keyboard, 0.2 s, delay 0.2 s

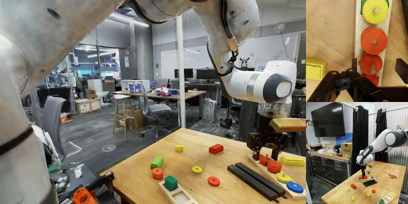R 404 326 510, -1 100 1, -100 -1 0, 62. Camera 366, -1 20 98, 100 3 0

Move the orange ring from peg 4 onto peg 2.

-
